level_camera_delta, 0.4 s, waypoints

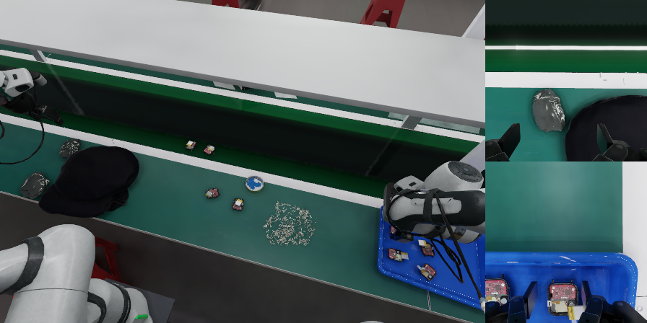R 505 846 327, 0 100 0, 33 0 95, 55. L -680 677 662, 8 96 28, 97 0 -26, 89. Camera 869, 0 81 58, 100 0 0

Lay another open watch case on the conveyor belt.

R489471502500501501501 L500500500500500500501
